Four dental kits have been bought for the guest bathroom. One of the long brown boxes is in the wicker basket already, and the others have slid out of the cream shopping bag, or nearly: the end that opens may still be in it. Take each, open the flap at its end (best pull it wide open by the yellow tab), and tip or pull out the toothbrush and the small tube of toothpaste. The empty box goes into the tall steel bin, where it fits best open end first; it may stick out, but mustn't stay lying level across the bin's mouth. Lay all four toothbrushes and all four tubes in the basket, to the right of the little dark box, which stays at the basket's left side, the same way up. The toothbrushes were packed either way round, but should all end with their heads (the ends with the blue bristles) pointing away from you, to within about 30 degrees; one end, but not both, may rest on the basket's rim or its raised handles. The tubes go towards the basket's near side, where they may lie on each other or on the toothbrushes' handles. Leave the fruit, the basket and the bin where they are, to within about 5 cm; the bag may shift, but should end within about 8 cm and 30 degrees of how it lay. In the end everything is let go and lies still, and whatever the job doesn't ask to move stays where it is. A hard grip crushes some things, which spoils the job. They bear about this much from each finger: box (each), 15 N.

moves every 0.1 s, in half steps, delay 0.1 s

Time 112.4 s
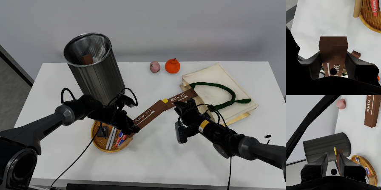C557 R521658339445535576514594468023 L482670322556582503446534577044

R470524542513494477500
R472522543504498490500
R478516537
R483514529
R493512514
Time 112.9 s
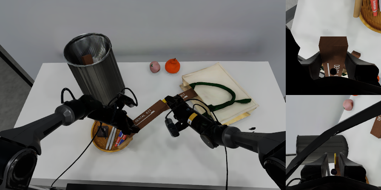C557 R514662347446534577528593478023 L482670322556582503446534577044

R498510506
R500508500
R502506498
R502506500496502498483
R502506500498504498483
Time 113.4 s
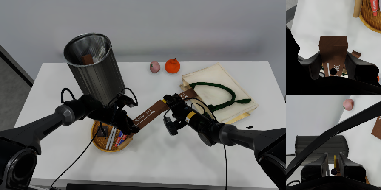C557 R513663348446535576528593478017 L482670322556582503446534577044

R502502500498502500495
hold
R504502500493506510500
R506504502485510521500
R510510502470518542500
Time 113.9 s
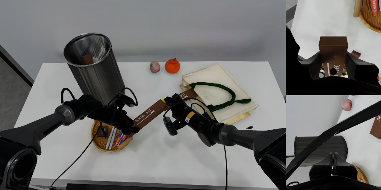C557 R513663348447536577526593475003 L482670322557582503446534577044

R512514501459524558500
R514518501453528568500
R514518499453530570500
R512520495451530570500
R512522493451528570500
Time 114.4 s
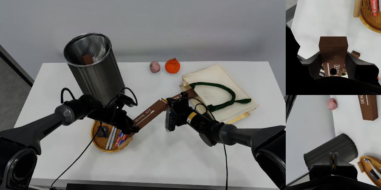C557 R515666349447536577482583448003 L482670322557582503445535576044

R510522492452528572500
R507522490452528572500
R503522488451530570500
R501522486451530570500
R499522484451528570500
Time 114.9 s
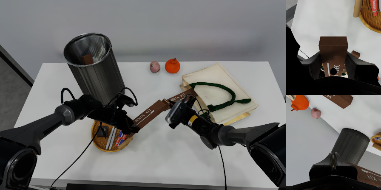C557 R517670348446536576436541435003 L482670322557582503445535576044

R499520484452530572500
R495520482451530570500
R493518482449530571500
R491514482449530571500
R491512482449530571500
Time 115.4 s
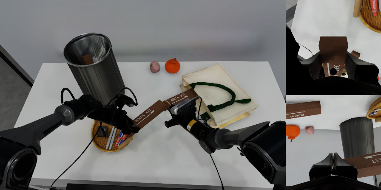C557 R516674346446536576416482448003 L482670322557582503445534576044

R489510483451530568500
R487508483453530568500
R491506484465524554500
R493504488474518539500
R498504492487510521500
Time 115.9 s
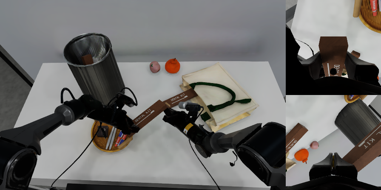C557 R513675344446535576428434479003 L482670322557582503445534576044

R500504494494504510500
R502502494
R502502494
R502502494
R504504494
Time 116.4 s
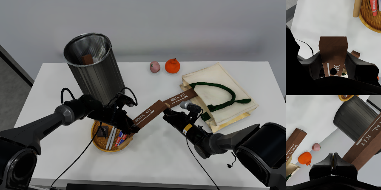C557 R513675343446535577432428485003 L482670322556582503445534576044

R504504496
R502502496
hold
hold
R500502498498500498514
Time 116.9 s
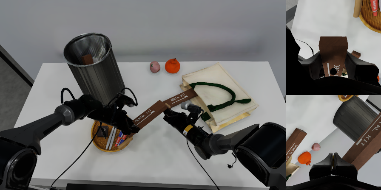C557 R513675343446534577432428484003 L482669322557582503446535577044

R500502500498500498515
R509496488500500498507
R519488475
R540472454502500498500
R557456441504500496500
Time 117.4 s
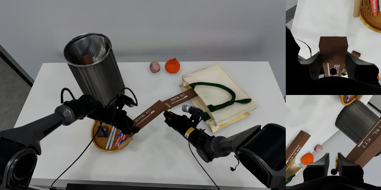C557 R515676339446537576431429486017 L482670322557582503446534577044

R594444451509506482500 L500510502502508502500
R623440468514510467500 L500518502506518504500
R643444477516514455500 L502534506514536507500
R649450477518514449500 L502546510519550511500
R651452475517516447506 L503554512523558513500
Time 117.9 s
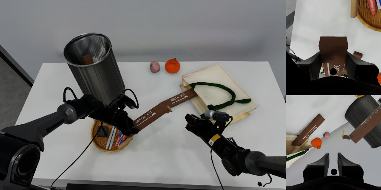C557 R538665330458540582419443487017 L482673322555583501453530583044

R651452475517518447506 L503558512525562515500
R649452473520522449500 L504558510525564515500
R649450469520526449500 L505558512527564515500
R645450467518530449500 L503558512527564515500
R641450467516532449500 L503558512525564515500
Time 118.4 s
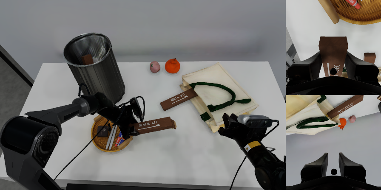C557 R570654324487538592403475497022 L483684324546589494490512599044

R611460473512526459500 L507552518521562515500
R581468478508520468500 L509546524519560517500
R543480488505510480500 L514534533515554517500
R520488495501504488500 L516524535511550519500
R508494498 L518512531509544524500
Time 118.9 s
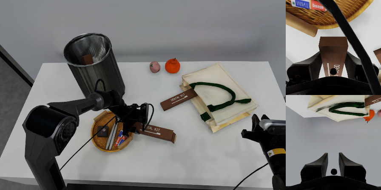C557 R589648319509532594401496511022 L485693330533594492529498596044

R504496500 L517504525509538528500
R504494500 L517490511512526533500
R504494500 L514478501514516539500
R502494500 L512472495516510541500
R502496502 L512468495518508541500
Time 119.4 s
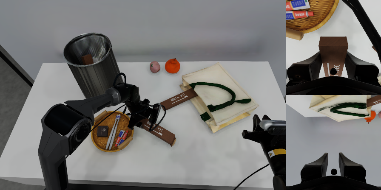C557 R589648319510532594401498511022 L489691334512599496550497587044

R500496502 L508472498516506533500
R500496502 L504478500511504525500
R500496502 L498488502507502516500
R500496502 L496494500502500508500
R500496502 L494500500
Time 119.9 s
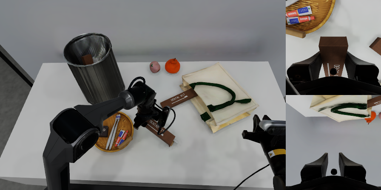C557 R589648319510532594401500511022 L491686334495600506554498584044

R500496502 L496502500
L488496505
L480490509
L463478522500502504500
L448466533502502504500
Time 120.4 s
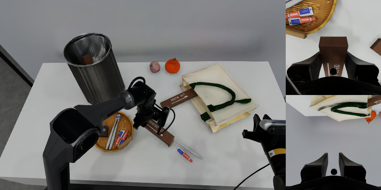C557 R589647319510532594401500511022 L490686334494600505553499585044

L432460545
L422462552502502504500
L415472554
L411478556
L413488554
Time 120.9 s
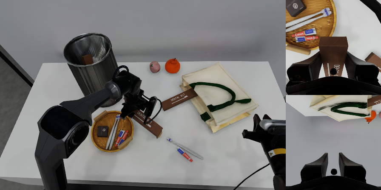C557 R589647319510532594401499511022 L477681343492600505553500585044

L414494552500502500500
L434498539
L451502528
L473506513
L488508505
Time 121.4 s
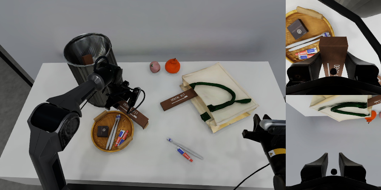C557 R589647319510532594401499511022 L462679353493600507553498585044

L494506500
L496506500
L496506498
L496506498
L496504498
hold
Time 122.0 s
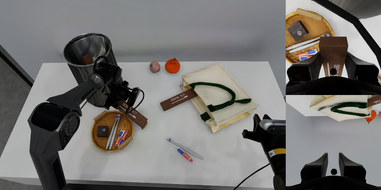C557 R589647319510532594401499511022 L462680353492600506554499584044

hold
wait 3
L496474500510500500500
L490448500518500501500
L484396507538498502500
L479358515554496501500
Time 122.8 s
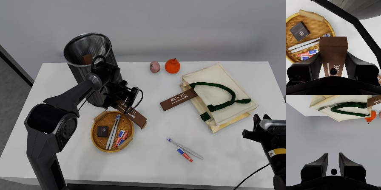C557 R589647319510532594401499511022 L460675353492599509554496584044

L483334527566496497500
L488328533570496493500
L484330539570498491500
L482332543568498489500
L474332545568498493500
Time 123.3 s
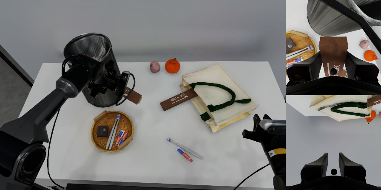C557 R589647319510532594401499511022 L456642359494586551551459576044

L464332548568498493500
L450326550568496499500
L440322551568496503500
L426328550569498515500
L414334548567498523500
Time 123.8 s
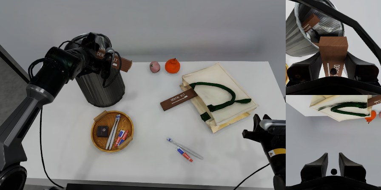C557 R589647319510532594401499511022 L447612369494558582549431553044

L401364555558500547500
L391392561549500568500
L411474564522504585500
L437550567497508592500
L477616557474512585500
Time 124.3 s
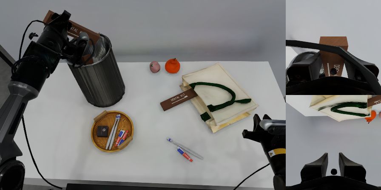C557 R589647319510532594401499511022 L425594382478525594575443533044

L504652542462514578500
L523642523463516562500
L534622508467516552500
L534586500476512537500
L528560497483510527500
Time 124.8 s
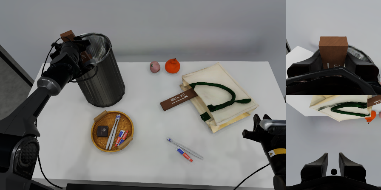C557 R589647319510532594401499511022 L425621388472536589594490534044

L520532497491506516500
L512516497496504510500
L510508498498504506500
L510506498
L510506498
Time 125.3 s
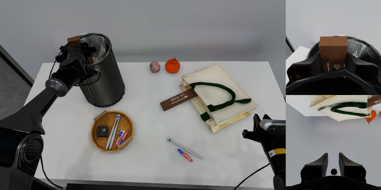C557 R589647319510532594401499511022 L427626388471537588595500531044

L510506498
L508504498
L506502500
L504500500
hold
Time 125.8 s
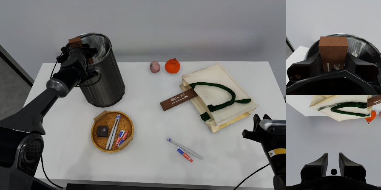C557 R589647319510532594401499511022 L428627388471538588595502530044

hold
hold
hold
L500498500500500498520
L500498500500500498520
L500498500500500500511
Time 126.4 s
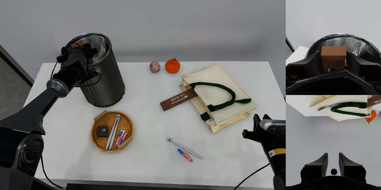C557 R589647319510532594401499511022 L428627388471538588595502530058

hold
L501482480503492486500
L506466460509486474500
L517460429511474447500
L519462407512462427500
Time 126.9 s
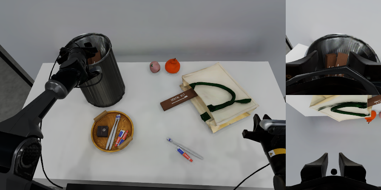C557 R589647319510532594401499511022 L429624384472538588594492534064

L529492402506454414493
L536518408501452408493
L544550422494448410494
L551566429490446410500
L557580437488442414500
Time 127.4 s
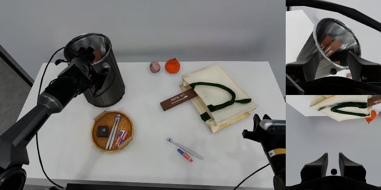C557 R589647319510532594401499511022 L437624367470553579559445559056

L561588441486438417500
L567594447482432421494
L572604448478428425494
L576606452477424431495
L580598456479420435500
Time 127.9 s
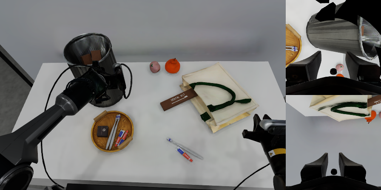C557 R589647319510532594401499511022 L451642355475577559493438578049

L582592458481416439500
L584590458481412443500
L588586458481408449494
L590584460482406453494
L592580459482406457495
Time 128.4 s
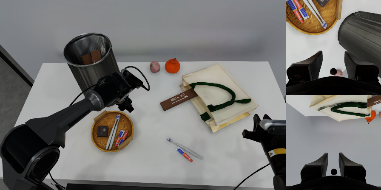C557 R589647319510532594401499511022 L468662346480592534429463560044

L594576461482404461500
L598572461484402465500
L600570461484400467500
L602566463484400469495
L604564465483400471495
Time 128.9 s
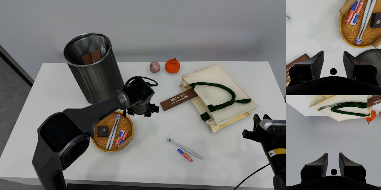C557 R589647319510532594401499511022 L487678338489599513401489503039

L606562465483400475495
L608560465481400477500
L608558465481400479500
L608556467481402481500
L589544474483420487500
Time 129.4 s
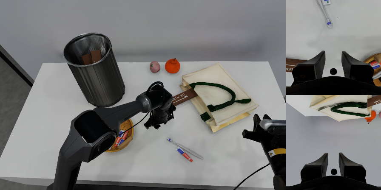C557 R589647319510532594401499511022 L508691331502600499421501438033

L569532481488438491500
L540516490494464494500
L518508495496482496500
L506502500498494498500
L506502502
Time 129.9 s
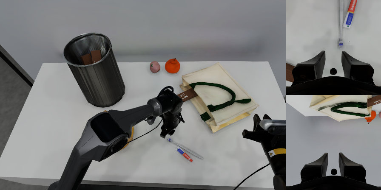C557 R589647319510532594401499511022 L518696328507600495445499416033

L504502504
L504502502
hold
hold
hold
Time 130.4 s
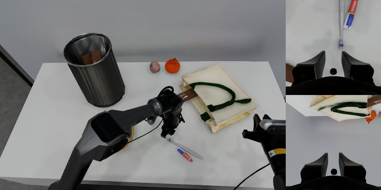C557 R589647319510532594401499511022 L519696328508600494446499416033

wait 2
L504510492
L507518484
L512540463
L517560445
L513574447
L508574460
L503560478
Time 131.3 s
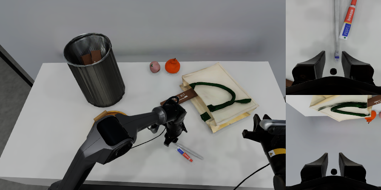C557 R589647319510532594401499511022 L522705321508600494446500416033

L499548488
L498530492
L496516492
L494508490
L494506490
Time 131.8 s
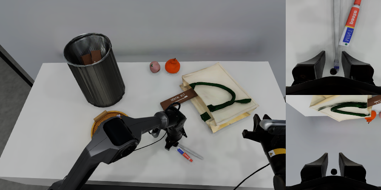C557 R589647319510532594401499511022 L523712320509599495446501416033

L494506490
L496506490
L496504492498500502473
L498502494500500502473
L500500498500500500487
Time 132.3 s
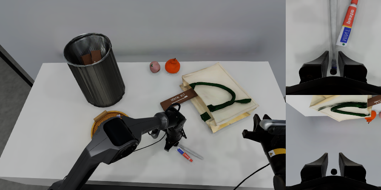C557 R589647319510532594401499511022 L522713319508600494446499416014

hold
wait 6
L498482500
L498466500
L492432502502504500500
L486400507504510498500
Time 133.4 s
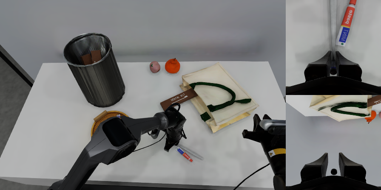C557 R589647319510532594401499511022 L522711319508600494446499416008

L447394523508532496500
L410402538510550496500
L373444556510566502500
L355476569508574506500
L349494571506580506500
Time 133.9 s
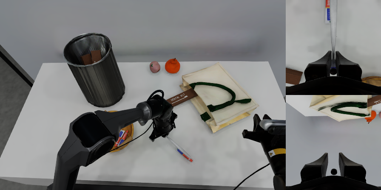C557 R589647319510532594401499511022 L508694323508599495425503434008

L347494572506582506500
L349482571510582502500
L349474569512582501500
L353484571518582503500
L355500573520582505500
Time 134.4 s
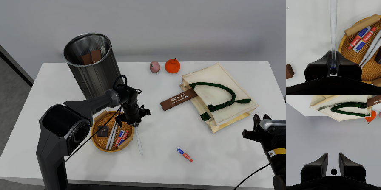C557 R589647319510532594401499511022 L476693335503600493401502484008

L393528561518562505500
L428550548514542503500
L465558530510520502500
L485564517506510502500
L493548512
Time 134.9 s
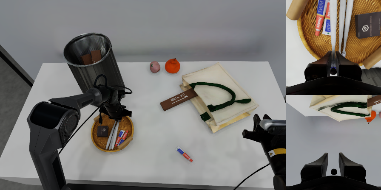C557 R589647319510532594401499511022 L459701344501600500402501519008

L495534512
L494518510
L492510506
L492506504
L492504504
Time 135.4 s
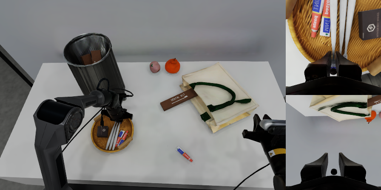C557 R589647319510532594401499511022 L459706344501600502402501520008

L492504504
L492504504
L494502504
L496502504
L498500504
hold
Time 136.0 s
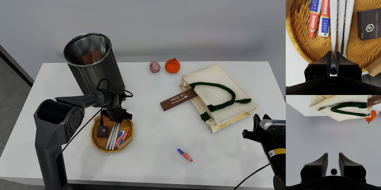C557 R589647319510532594401499511022 L459706344500600502402500520008

hold
L502498504
L502498504
L502498504
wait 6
L500498500500500500509
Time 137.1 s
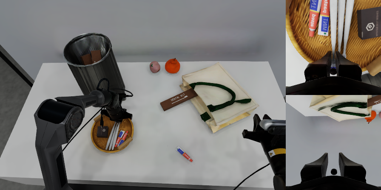C557 R589647319510532594401499511022 L459706345500600502402500520008

L500498500500500500509
L500482500500500500506
L500464500
L512442493500512500500
L525424489500524500500
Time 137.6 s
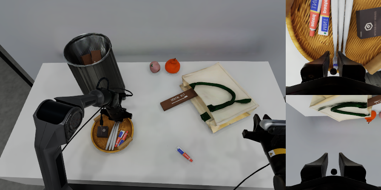C557 R589647319510532594401499511022 L458704345500600502402500520016

L555440475500552500500
L582460462498572500500
L600480451498588500507
L606488447498594502507
L607492445498598500507
